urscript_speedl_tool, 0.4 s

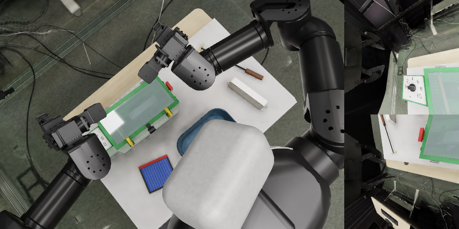R -8 964 459, -4 83 56, -76 -39 52, 61. L -394 963 125, -54 84 11, 43 38 -82, 61. Camera 1222, 0 98 19, 100 0 0

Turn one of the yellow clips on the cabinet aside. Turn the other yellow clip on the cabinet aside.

speedl(in_tool([0.033, 0.013, -0.085, -0.79, -0.38, -1.20]), a=5) # right
rq_move(87) # right
speedl(in_tool([0.030, -0.014, -0.086, 0.81, -0.39, 1.19]), a=5) # left
rq_move(87) # left
